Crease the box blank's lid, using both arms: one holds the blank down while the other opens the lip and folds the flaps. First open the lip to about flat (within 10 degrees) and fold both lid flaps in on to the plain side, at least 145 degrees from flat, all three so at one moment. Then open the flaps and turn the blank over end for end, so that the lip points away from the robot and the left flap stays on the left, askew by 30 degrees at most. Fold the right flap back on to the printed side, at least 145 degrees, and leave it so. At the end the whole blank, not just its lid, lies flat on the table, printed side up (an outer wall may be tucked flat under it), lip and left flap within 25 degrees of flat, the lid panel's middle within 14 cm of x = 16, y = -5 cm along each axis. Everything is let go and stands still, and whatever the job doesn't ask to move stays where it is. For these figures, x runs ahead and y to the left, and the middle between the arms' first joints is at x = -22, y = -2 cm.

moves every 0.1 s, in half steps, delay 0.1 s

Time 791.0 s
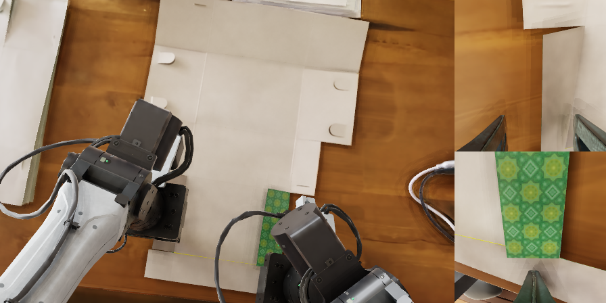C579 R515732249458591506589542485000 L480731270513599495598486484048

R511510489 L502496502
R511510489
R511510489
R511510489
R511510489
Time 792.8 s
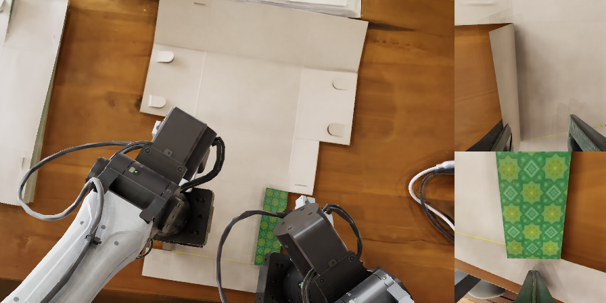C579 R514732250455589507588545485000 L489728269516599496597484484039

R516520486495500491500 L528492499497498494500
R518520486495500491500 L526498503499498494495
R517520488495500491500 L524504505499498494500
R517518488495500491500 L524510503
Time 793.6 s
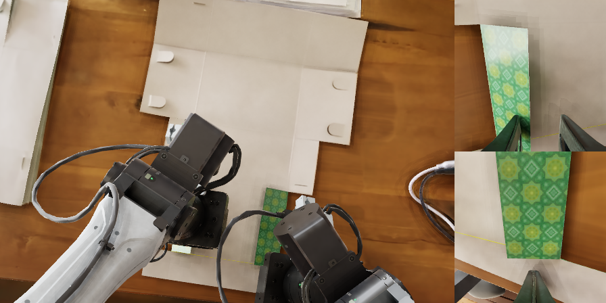C579 R514732250455589507588546485000 L494728268518598497597482484029

R518520486495500491500 L512516497
R516520486495500491500 L508512497
R516520486493500491500 L507510495
R516520486495500491500 L505510494494502499500
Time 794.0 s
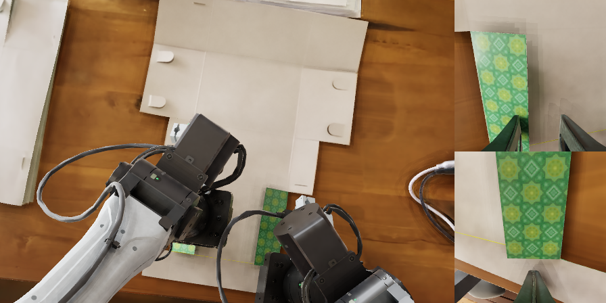C579 R514732250455589507588546485000 L495728269519598498597481484029

R518520486495500491500 L505510494494502499500
R516520486495500491500 L505510494
R518520486493500491500 L504504496
R516520486493500491500
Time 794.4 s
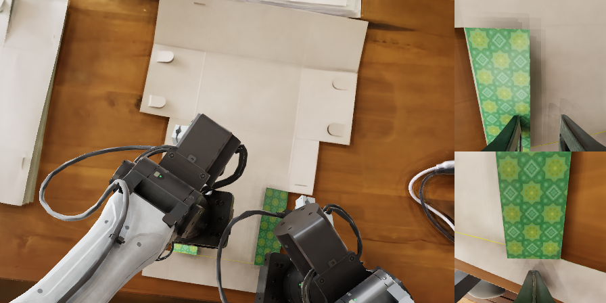C579 R514732250455589507588546485000 L496730268519598496597481485029

R516520486495500491500
R516520486495500491500
R516520486495500491500
R517520488495500491500 L500486502
R517520488493500491500 L500472502
R518520486493500491500 L483474504503500510529
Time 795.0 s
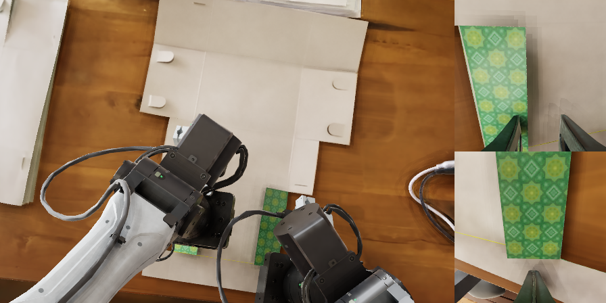C579 R514732250455589507588546485000 L496730268519598495597480485029

R516520486495500491500 L471480507504500517529
R516520486495500491500 L461488506506500523515
R516520486495500491500 L463490506506500523500
R518520486495500491500 L469492511509500529500
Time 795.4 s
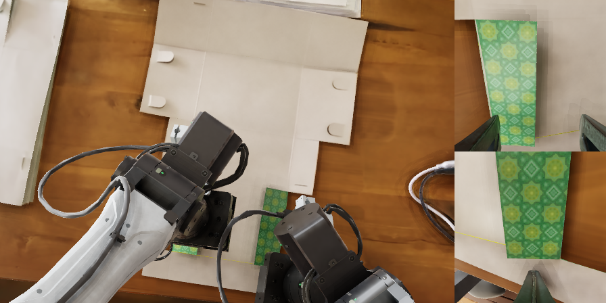C579 R514732250455589507588546485000 L494728267514599494598485485057

R518520486495500491500 L475496511510500535500
R518520486495500491500 L479504510510500535500
R518520486495500491500 L477510506507498533500
R518520486495500491500 L475506505505496525500
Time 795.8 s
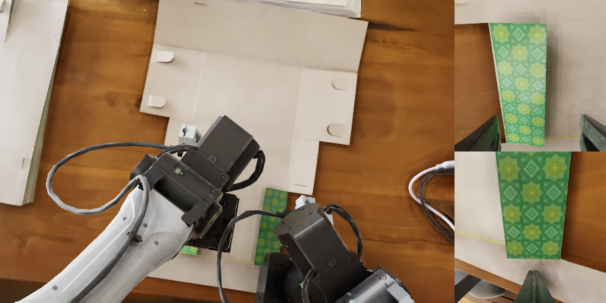C579 R514732250455589507588546485000 L492729268501600497598498482057

R516520486495500491500 L479506508506496517500
R516520486495500491500 L483506510507496511500
R518520486495500491500 L487506509505496509500
R518520486495500491500 L487506507503496508500
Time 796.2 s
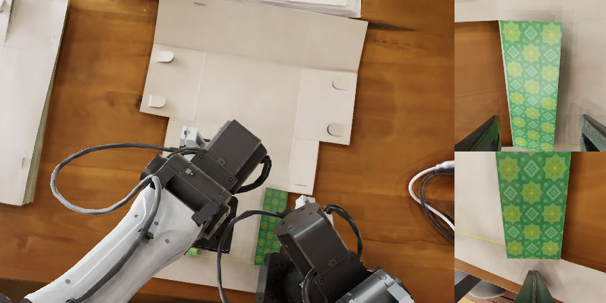C579 R514732250455589507588546485000 L491730268496600498598504483057

R518520486495500491500 L487506505503498508500
R518520486495500491500 L487502505503498506500
R518520486493500491500 L487502505503498506500
R518520486495500491500 L487500505503498506500
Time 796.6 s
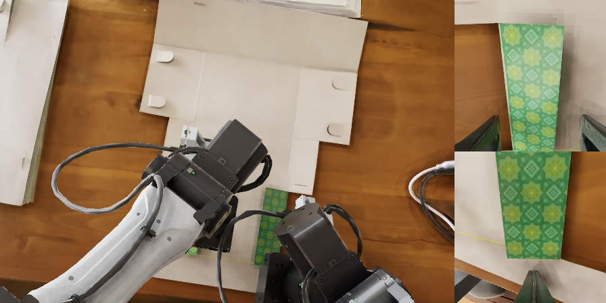C579 R514732250455589507588546485000 L491731268495600498598504483057

R518520486495500489500 L490500503503498506500
R516520486495500489500 L492500501
R518520486495500489500 L494502499
R517520488495500489500 L496502498
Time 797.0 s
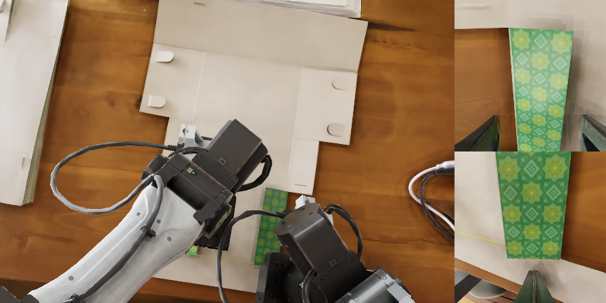C579 R514732250455589507588546485000 L490731269493600500598507484057

R517520488495500489500 L496502496
R517520488495500489500 L498502496
R517520488495500489500
R517520488495500489500
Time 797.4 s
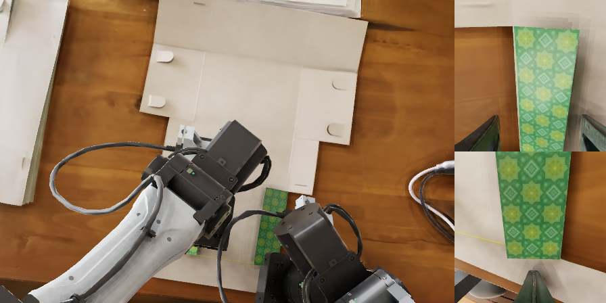C579 R514732250455589507588546485000 L489731269492600500598508484057

R517520488495500489500 L494502499
R518520486495500489500 L488504501
R517520488495500489500 L484502502
R517520488495500489500 L481500504
R517520488495500489500 L479500504500502498493
R517520488495500489500 L477498506500502500493
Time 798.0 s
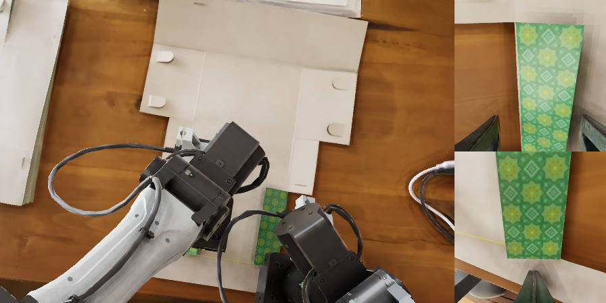C579 R514732250455589507588546485000 L489732269493600500598507484056

R520520486495500489500 L477494504500502502494
R520520486493500489500 L482488502
R520520486493500489500 L480482502
R520520486493500489500 L478476502
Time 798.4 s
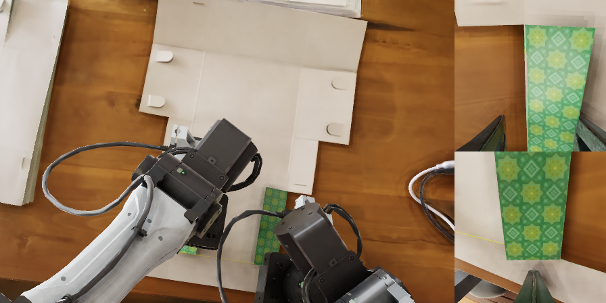C579 R514732250454589507587546485000 L487732269493600500598507484049

R518520486495500489500 L475472503
R520518486495500489500 L475468503
R520518486495500489500 L473470505500502502495
R519518488495502489500 L469470507500500502495
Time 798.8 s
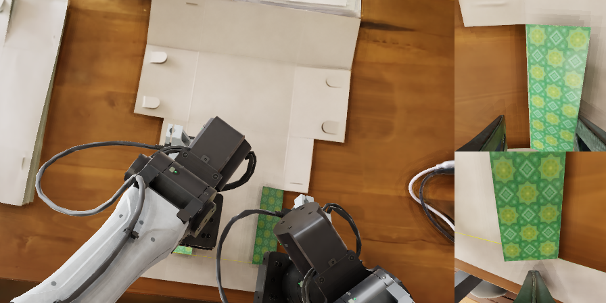C579 R513732250454588507587547486000 L486730269493600500598506484048

R520518486495500489500 L465474508500500502492
R520518486495500489500 L461480508502502504494
R522518486493502489500 L461488508501502508491
R522516484493500489500 L465498506503504508493
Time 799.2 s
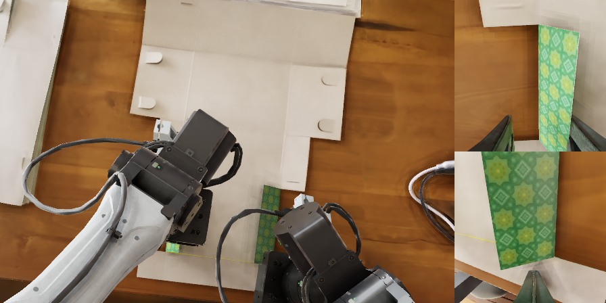C579 R513732250454588508587547486000 L483728270494600499599506485038

R520516484493500489500 L474508503503504508492
R520516484493500489500 L479516504503504506500
R520516484493500489500 L487510509
R520516484493500489500 L491512511504502502500
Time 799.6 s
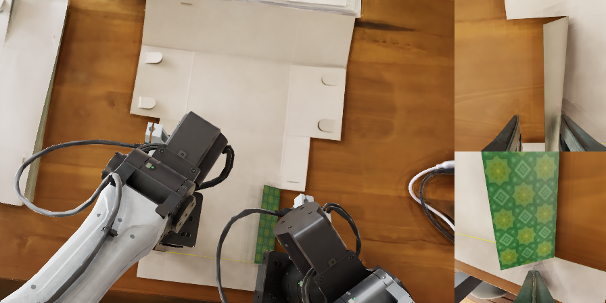C579 R513732250454588508587547486000 L479730269489599499598510484029

R520516484493500489500 L493516511
R520516484493500489500 L493518511504502504500
R520516484493500489500 L493522509
R520516484493500489500 L495522510
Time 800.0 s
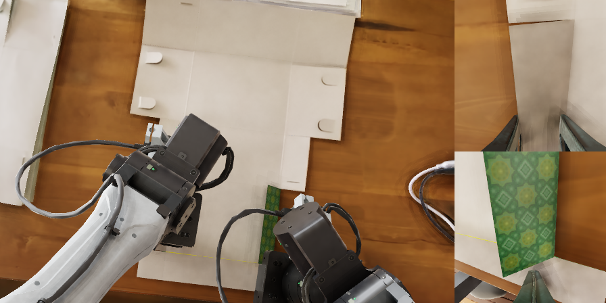C579 R513732250454588508587547486000 L479731270488599500598512484029

R518516484493500489500 L495524508
R518516484493500489500 L495524506
R518516484493502489500 L495522506
R520516486493502489500 L496520504
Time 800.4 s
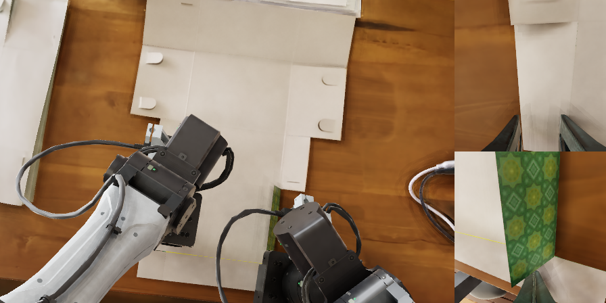C579 R513732251454588508587547486000 L478732270488599501598512484029

R520516486493502489500 L496520504
R520516486493502489500 L496520504
R520518486493502489500 L494520503
R520516486493502489500 L494520503
R520516486493502489500 L496520504
R520516486493502489500 L496520504
R520516486493502489500 L496520504
R520490486493502489500 L494478503
R520464486493502489500 L494436503
R520438486493502489500 L504436504497500488471
R506412497 L512446503497498472471
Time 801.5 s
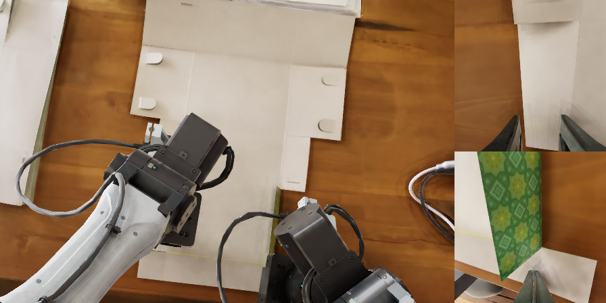C579 R516732248460591504590541483000 L478730270487599500598513484019

R477404526505496494529 L517468496494498457490
R461410542506492485529 L525484493491500451500
R466438553503492472540 L531490489492502447500
R484462555500494464526 L541490494494504443500
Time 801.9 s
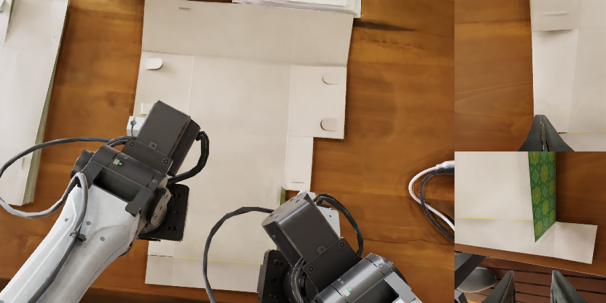C579 R516722249470595500594530485033 L478726270502600497599498488000

R499480550500500462516 L544486499496504439500
R501484546502500464500 L546482501498504439500
R497486546503498468500 L548502501501504452500
R493486548505500472500 L548518501504506466500
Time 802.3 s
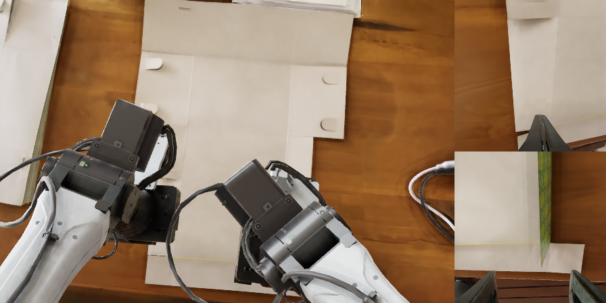C579 R516722255493600495599506486054 L481727268524597492596475491000

R490482539506500483500 L540516504507506477500
R489494527507502491500 L531514511508504483500
R488502519508502497500 L525512515508504485500
R482506518508502501500 L521512512505502488500
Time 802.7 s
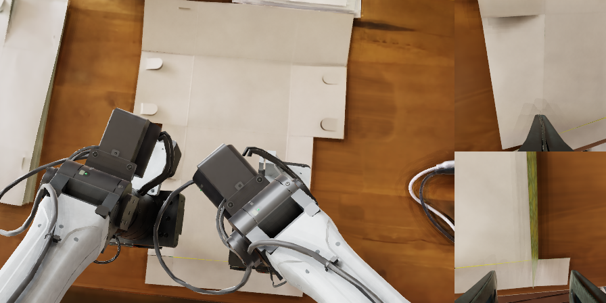C579 R518724259508599493599491488054 L484730267531595493594468490000

R480510518510502505500 L519510510503502488500
R476510518509504507500 L517504508503502488500
R476510520511504509500 L517502506503502490500
R472504521511504511500 L515500506501502490500
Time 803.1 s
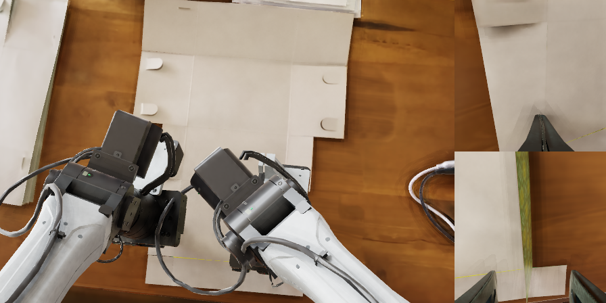C579 R519728258512599492599487488054 L484733267532594493594467490000

R472504521511504511500 L515504506501502490500
R472504521511504511500 L514508503501502490500
R472502519511504511500 L514512503501502492500
R474498519509504511500 L512514501501502492500
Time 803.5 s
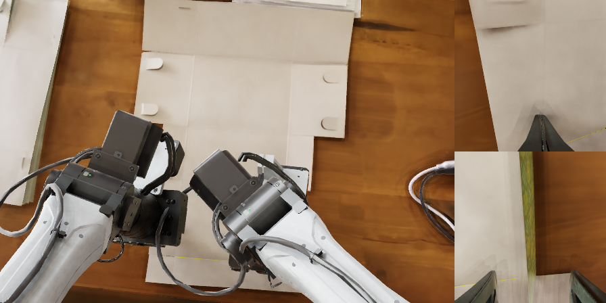C579 R519730258512599493598487488054 L485733268533594494594467489000

R472492521509504513500 L510514501501502492500
R472490521509504513500 L510514501501502494500
R472490521509504513500 L508514501499502494500
R472490519509504513500 L508514501
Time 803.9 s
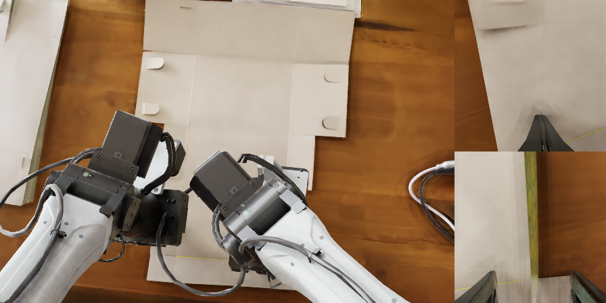C579 R519731258512599493598487488054 L485733268534594494593466489000

R474490517509502511500 L508514501
R478488514507502509500 L508512501
R483488510505500509500 L508514499
R487488507503500506500 L506514499
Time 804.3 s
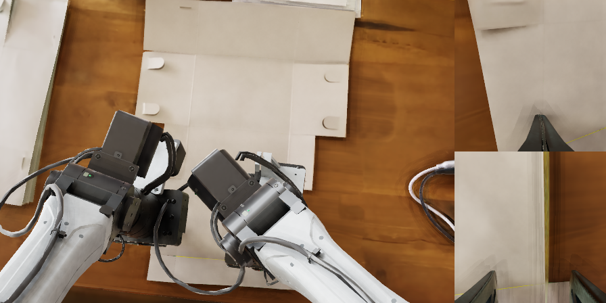C579 R517731260509599495599490487054 L485733268534594494593465489000

R491490505 L506514499
R496492504 L508514499
R498494502 L508512501
R500496500 L506514501
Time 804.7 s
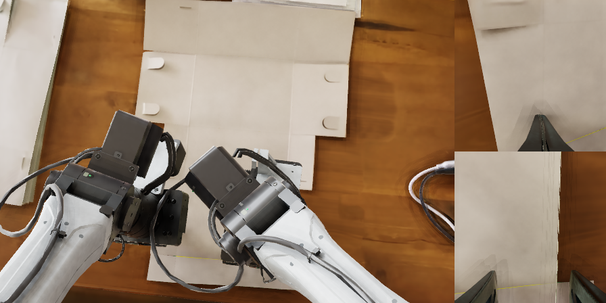C579 R516730261507600496599492486054 L485733268534594494593465489000

R500496498 L508514499
L508514499
L506514499
L506514499
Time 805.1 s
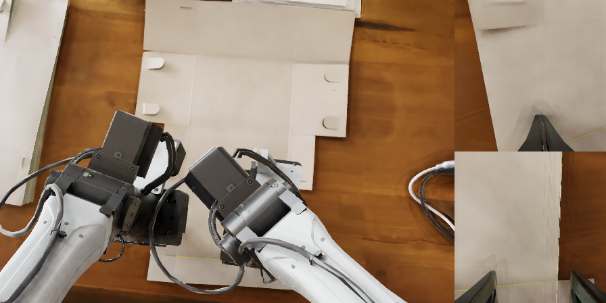C579 R516729261506600497599493486054 L485733268534594494593465489000

L508514499
L508512501
L508514499
L508512501
L508514501
L506514501
L506512501
L506512501
L508512499
R518498498500498498500 L508514499
R533496495500496498500 L506514499
R543492494500496498496 L506512501
R549492495498496498496 L506514499
R545492497498496498493 L508514501
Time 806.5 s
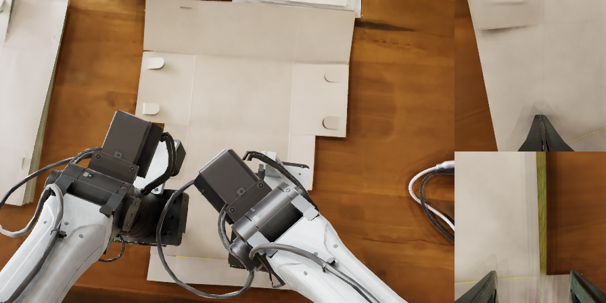C579 R519728260506600498599494487052 L485733268534594494593465489000

R543494494498494498495 L506514499
R537496494498494498491 L506512501
R535500494498496498493 L508512499
R533508495497496494490 L508512499
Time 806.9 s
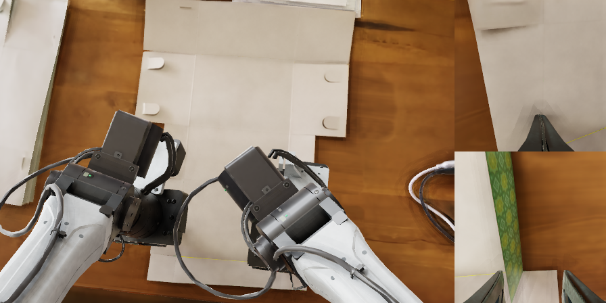C579 R523726260505600498599495487042 L485733268534594494593465489000

R531514495497496492493 L506514501
R526520497497496490493 L506514501
R526526497497496490500 L506514501
R522524498499496492500 L506514499
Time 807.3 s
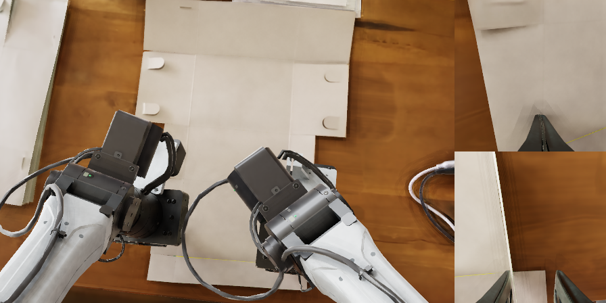C579 R526726259507600497599493488032 L486733268534594494593465489000

R518526502499498492500 L506512501
R514528503499498492500 L506514499
R513530505499498492500 L506514501
R512534503499498492500 L506512501
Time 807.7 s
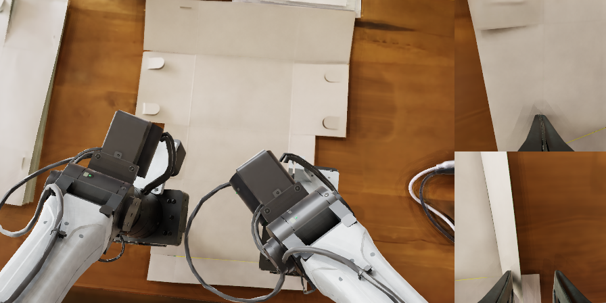C579 R527728259509600497599491488031 L486733268534594494593465489000

R512536501499498494500 L506512499
R510530503499498494500 L506514499
R510524503 L506514499
R510520503 L506512501
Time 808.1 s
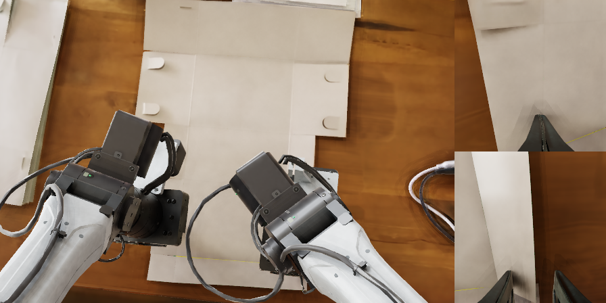C579 R528730259510599497599490488031 L486733268534594494593465489000

R510518503 L506512501
R510518503 L506514499
R510518501 L506514499
R508514501 L506514499
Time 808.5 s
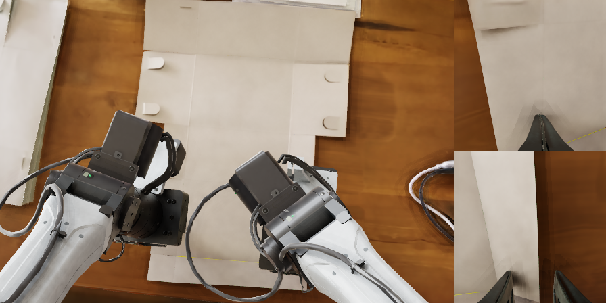C579 R528731259510599497599489488031 L486733268534594494593465489000

R506508501 L506512501
R506504501 L506514499
R504504500 L506512501
R504468500 L506488501
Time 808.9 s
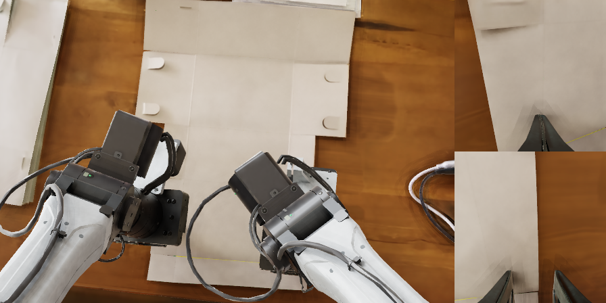C579 R528732259511599497599488489031 L486733268534594494593465489000

R506430501 L506462499
R495428512501500510470 L508436501
R479436524505500527470 L510412505503502494500
R471458525504500537488 L512422503519522490540
R463472524502498542500 L511446491530540487540
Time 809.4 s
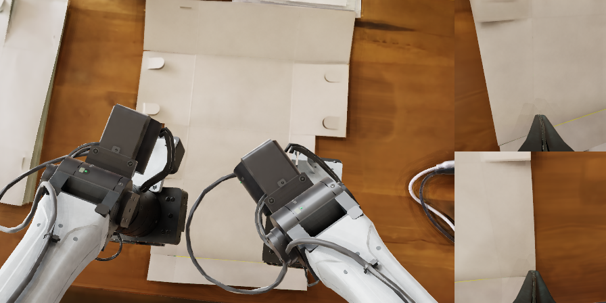C579 R528725261507600497599492488000 L486726268534594494593465489007

R452474531505496547500 L509470477536558486526
R446470536509496551500 L509482473540566484500
R442468536510496553500 L514482479546572483500
R442468536510494553500 L520478486550574479500
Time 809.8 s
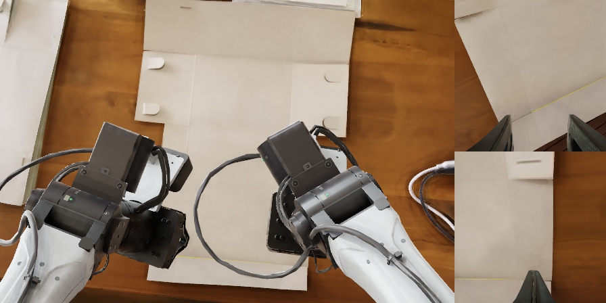C579 R525724265490599498599509487000 L485723264536593498587466463040

R434474537509494549500 L525476491553576477500
R424480538509494543500 L525476491553576475500
R416486537508496539500 L527474489553578475500
R413492543506498535500 L527474489553578475500
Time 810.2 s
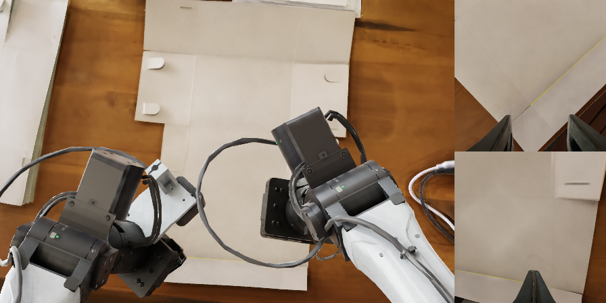C579 R519723269472596500595528488000 L485722260541591504567473431040

R409488547506498535500 L527472489555578476500
R404482552508500535500 L525472489555578476500
R423498542509500529500 L526472487555580474500
R442518530508502523500 L526470487553578473500
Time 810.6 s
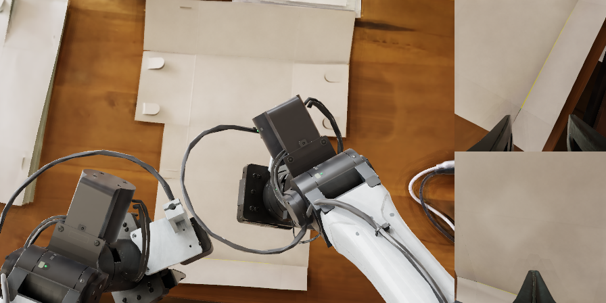C579 R509726274462593500592538489000 L486721256549587507536487408040

R460524518504502519500 L526470485553578473500
R471526509502500514500 L526470483555578474500
R475516505501500512500 L538500486543558476500
R475508505503500512500 L550530487528538481500
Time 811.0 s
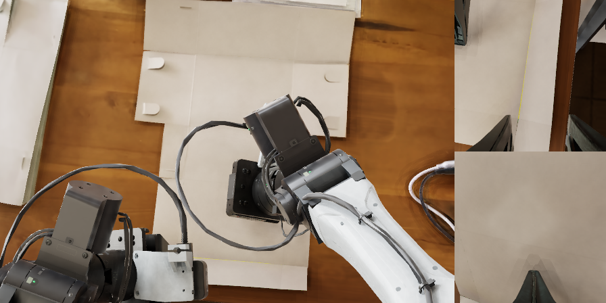C579 R506732276459591502590541489000 L488720252557582506503506400040

R477504506503500510500 L545540497518522484500
R480508502501500510500 L537530510516514484500
R482512498499500508500 L528504525516506482500
R484516496497500506500 L525486527516504484500
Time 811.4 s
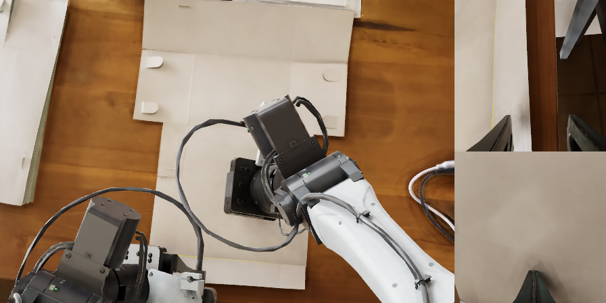C579 R505732278456590504589544491000 L491730248558581502491509401040

R489516493495500506500 L522478522512504483500
R491516493 L519480514510504485500
R493516491 L517482510507504487500
R493516489 L517482508505504487500
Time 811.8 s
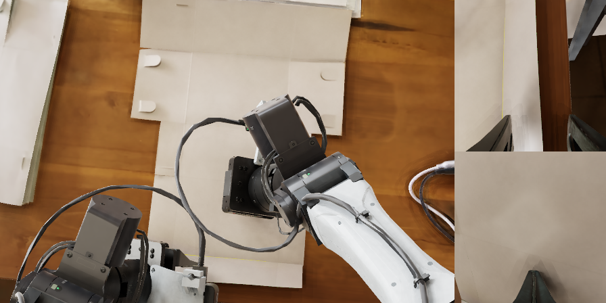C579 R504732278454589505588546491000 L492730250560580505491514401040

R495516489 L513484505503504488500
R495516489 L510488503503504492500
R495516489 L506492503
R495516489 L504494502
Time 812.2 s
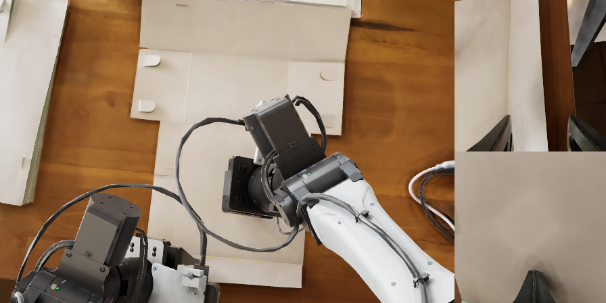C579 R504732278454589505588546491000 L493728251563577506490515402040

R495516489 L502496502
R495516489 L500496502
R495516489
R495516489
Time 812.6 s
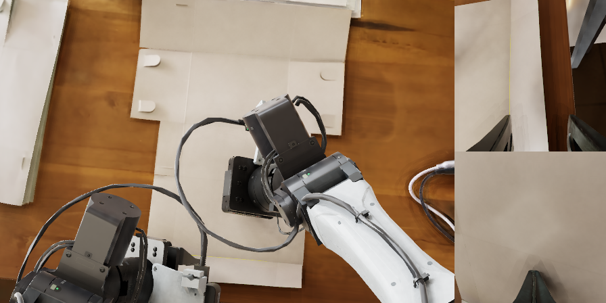C579 R504732278454589505588546491000 L494728251564576506490516402040

R495516489
R495516489
R495516489 L495512510
R495516489 L490524519
R495516489 L491522525
